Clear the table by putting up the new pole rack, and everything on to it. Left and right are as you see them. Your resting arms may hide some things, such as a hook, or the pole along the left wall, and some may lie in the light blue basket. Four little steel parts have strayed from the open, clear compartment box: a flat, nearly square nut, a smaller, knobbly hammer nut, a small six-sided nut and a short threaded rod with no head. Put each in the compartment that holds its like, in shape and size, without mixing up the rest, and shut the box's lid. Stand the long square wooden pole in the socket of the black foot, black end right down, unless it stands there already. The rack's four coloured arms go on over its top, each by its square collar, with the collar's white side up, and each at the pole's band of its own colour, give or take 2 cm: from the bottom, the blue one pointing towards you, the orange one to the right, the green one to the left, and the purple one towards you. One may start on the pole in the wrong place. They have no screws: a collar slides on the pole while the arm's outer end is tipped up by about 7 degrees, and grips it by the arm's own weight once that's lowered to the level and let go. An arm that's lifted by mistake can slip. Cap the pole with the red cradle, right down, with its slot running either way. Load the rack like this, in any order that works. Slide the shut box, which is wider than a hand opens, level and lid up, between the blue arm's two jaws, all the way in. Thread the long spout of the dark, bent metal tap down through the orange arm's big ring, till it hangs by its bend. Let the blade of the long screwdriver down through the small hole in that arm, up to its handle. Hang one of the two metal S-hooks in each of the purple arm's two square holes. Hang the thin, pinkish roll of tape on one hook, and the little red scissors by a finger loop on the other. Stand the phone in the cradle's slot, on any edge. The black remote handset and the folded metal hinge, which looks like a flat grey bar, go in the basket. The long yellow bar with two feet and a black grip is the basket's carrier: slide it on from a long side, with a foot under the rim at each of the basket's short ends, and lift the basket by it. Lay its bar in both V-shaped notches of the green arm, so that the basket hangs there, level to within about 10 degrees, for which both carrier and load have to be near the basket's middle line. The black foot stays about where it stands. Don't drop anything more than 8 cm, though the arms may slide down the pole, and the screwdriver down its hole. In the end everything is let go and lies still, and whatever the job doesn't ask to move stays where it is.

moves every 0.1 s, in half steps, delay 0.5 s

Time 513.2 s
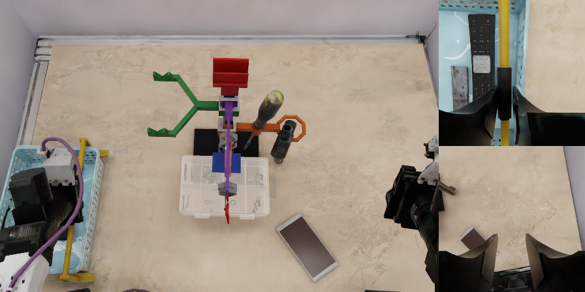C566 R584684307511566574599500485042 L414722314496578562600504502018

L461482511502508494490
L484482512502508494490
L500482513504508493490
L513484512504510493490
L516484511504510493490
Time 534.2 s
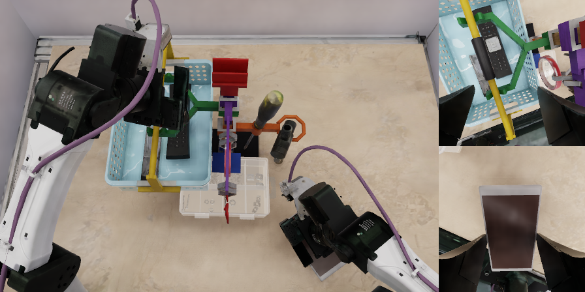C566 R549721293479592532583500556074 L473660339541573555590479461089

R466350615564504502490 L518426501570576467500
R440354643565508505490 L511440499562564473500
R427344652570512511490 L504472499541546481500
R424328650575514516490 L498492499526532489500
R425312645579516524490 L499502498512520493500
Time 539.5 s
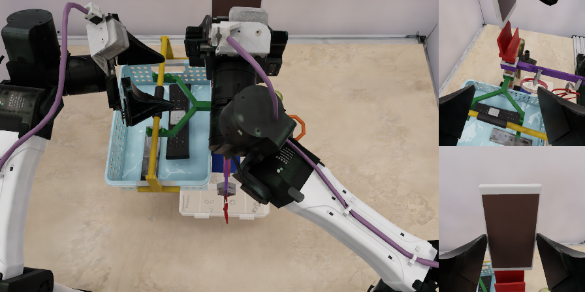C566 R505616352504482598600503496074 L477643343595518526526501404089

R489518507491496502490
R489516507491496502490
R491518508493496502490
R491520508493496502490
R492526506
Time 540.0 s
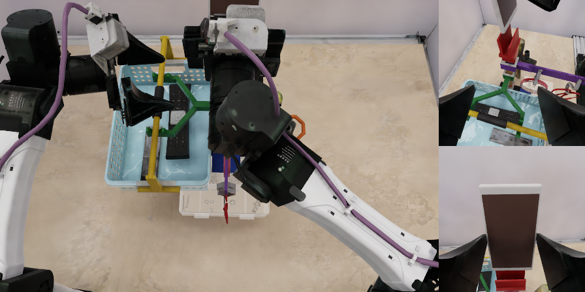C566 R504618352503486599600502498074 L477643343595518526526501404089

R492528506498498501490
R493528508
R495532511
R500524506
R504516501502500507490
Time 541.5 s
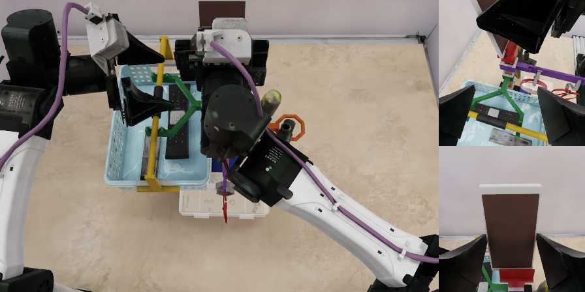C566 R501628354500490600600501500074 L477643343595518526526501404089

R510518495
R510518495
R510518495
R510518495
R509516497
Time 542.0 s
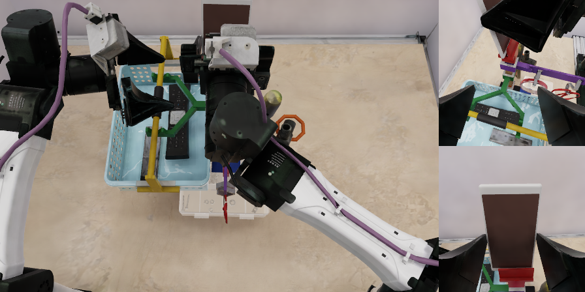C566 R502629353500488599600504500074 L477643343595518526526501404089

R507512498
R504512499
R504510501497502495490
R502510501497502495490
R502508501497502495490
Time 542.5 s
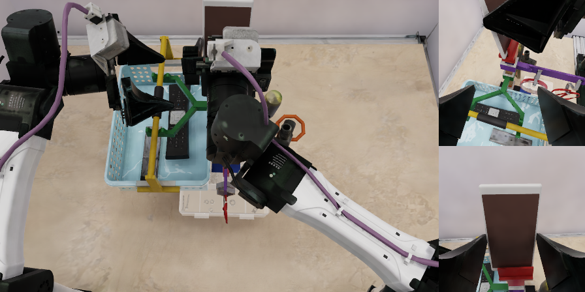C566 R502629352500489599600505500074 L477643343595518526526501404089

R502508501
R502508501
R502506501
R502506501
R502506501
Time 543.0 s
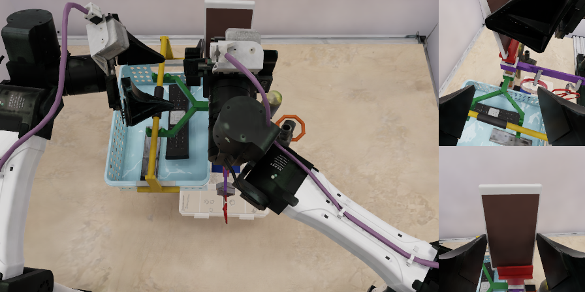C566 R502630352500489599600505500074 L477643343595518526526501404089

R502506501
R502506501
R502506501
R502504501
R501504502
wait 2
R499502502501500498516
R499502502501500498516
R499502502501500498515
R496492501
R494482500506496508500
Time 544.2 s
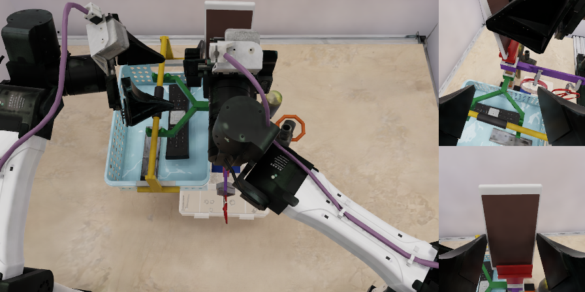C566 R503630352500490599600504500074 L477643343595518526526501404089

R494482500506496508500
R494482500506496508500
R498482491506498508500
R499484483506500508500
R501490463505500506500
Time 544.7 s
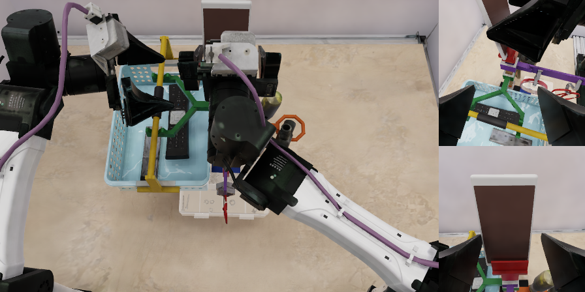C566 R504633352502492600600499498089 L477643343595518526526501404089

R503496442
R507496429
R512488424502502507500
R514486439502502507500
R511490455500502506500
R509496476
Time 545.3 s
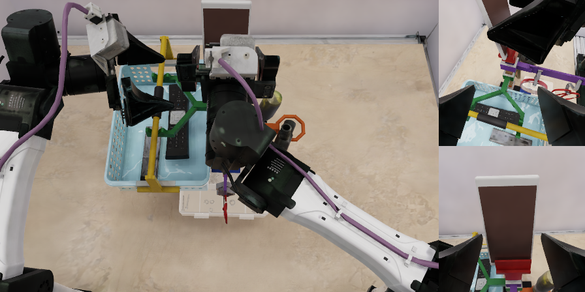C566 R502634349501491600600500499089 L477643343595518526526501404089

R506500487
R504502493
R504500493
R504500495
R502500494
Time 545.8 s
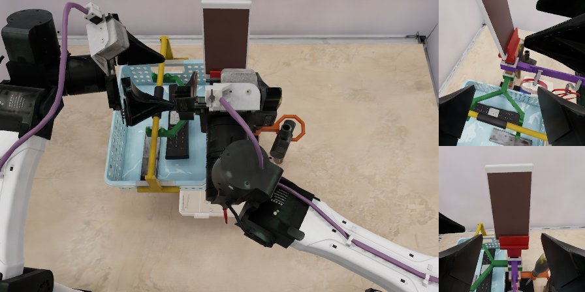C566 R502632338500490599600503500089 L477643343595518526526501404089

R502500494
R504498495
R503498497
R502498499
hold
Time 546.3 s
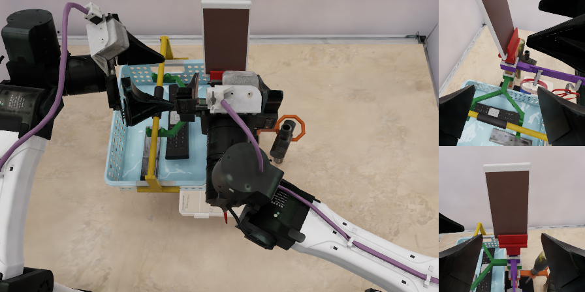C566 R502633338501490600600503499089 L477643343595518526526501404089

hold
hold
R509502505499500496500 L484504497495492503500
R520504508498498491500 L471508493490482505500
R551510511496498486500 L439516482483462509500
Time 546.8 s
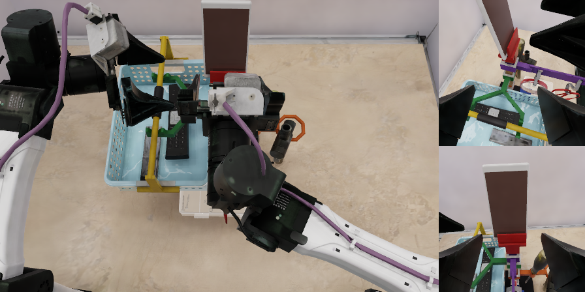C566 R503632337501490600600504499089 L477643343595518526526501404089

R576516510493496481500 L412520467475446513500
R617528512486496477500 L380526441470426516500
R639540508480494475500 L360534423468414517500
R652564502472494475500 L348560407463404518500
R652586495466492475500 L343576403461398518500
R641612488457492475500 L342594407457394516500
R632630485449492476500 L341602411458392515500
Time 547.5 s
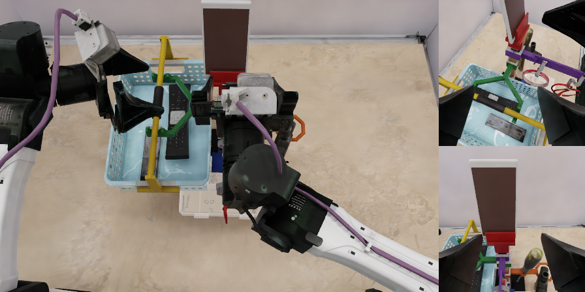C566 R513634338501492600600497498089 L467646340586526543545495411089

R623644474441492482500 L341606417458390515500
R619654467436494489500 L341606419459390513500
R606662440430498502500 L349600419462392514500
R596664418429502514500 L354594417465394512500
R572652398430506525500 L378582420469408512500
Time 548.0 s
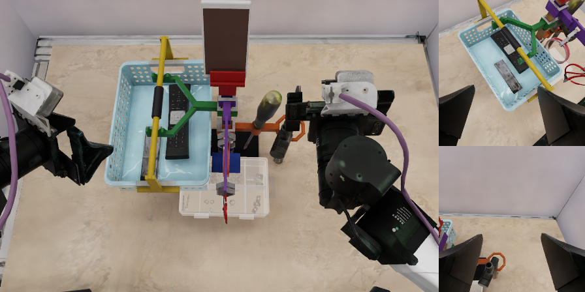C566 R549642336506507600599484495089 L439656321545544578588491454089

R561644387434510532500 L396566423474420509500
R538622393442510535500 L426546440483442507500
R525606401450512535500 L449530455488458507500
R509576428464510529500 L470518474493476504500
R502556451474508524500 L481510488495486503500
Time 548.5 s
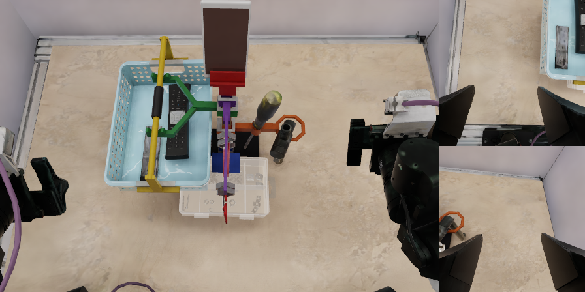C566 R576666326512540591598482495089 L414674305490563577598495517089

R495534475483504516500 L487504494496490501500
R495522490488502511500 L490502497498492501500
R494516498491502508500 L492502498498494501500
R496512501494502507500 L492502498
R497510503494502507500 L492502498
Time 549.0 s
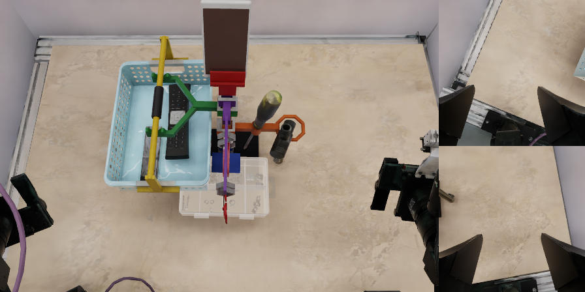C566 R584682308513563577599495487089 L406680298470566569592500540089

R497510503494502507500 L496502501
R499508504494502505500
R499504502
R499504502
hold
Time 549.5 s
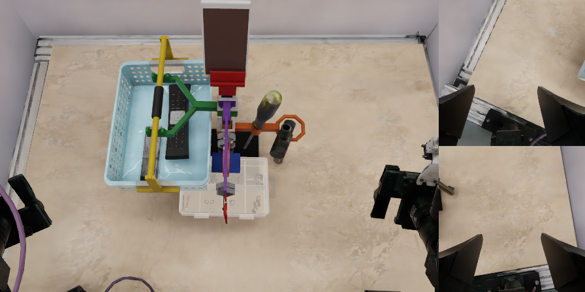C566 R584683307511565575599498487089 L405680297468567567591501542089

hold
hold
hold
hold
hold
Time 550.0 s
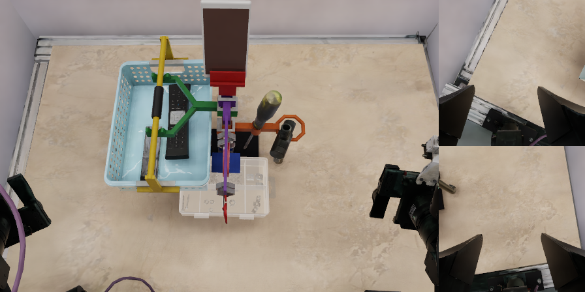C566 R583684307510567574599500486089 L404680297467567567590501543089

hold
hold
hold
hold
hold
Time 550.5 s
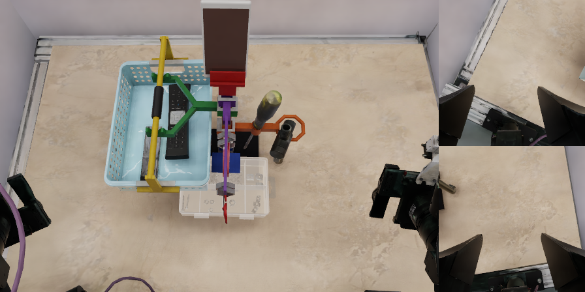C566 R583684307510567574599500486089 L404680297467567567590501543089

hold
hold
hold
hold
hold
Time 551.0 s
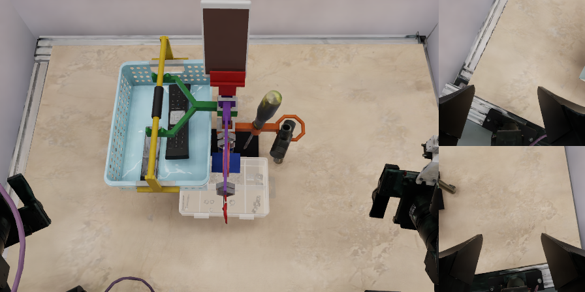C566 R583684307510567574599500486089 L404680297467567567590501543089

hold
hold
hold
hold
hold
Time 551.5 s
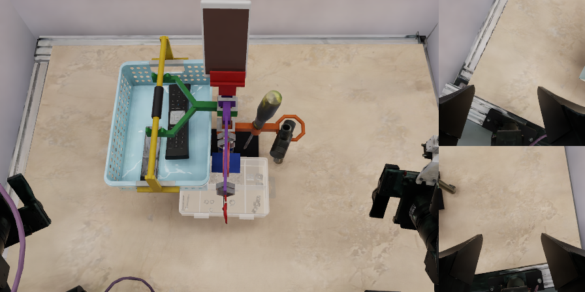C566 R583684307510567574599500486089 L404680297467567567590501543089

done
